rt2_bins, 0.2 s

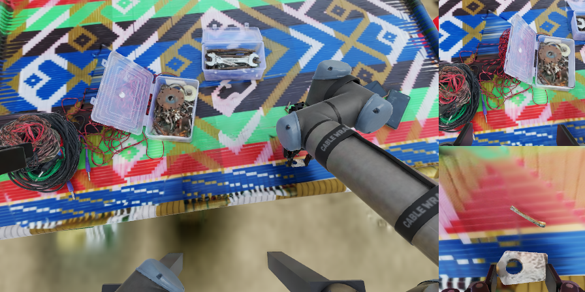R 431 -217 42, -53 3 -85, 0 -100 -4, 53. L 372 373 423, 48 2 -88, 0 -100 -2, 88. Camera 277 49 743, 29 -1 -96, -1 -100 1

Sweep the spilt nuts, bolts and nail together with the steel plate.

0 129 129 121 128 128 128 153 128 128 128 128 128 128 0
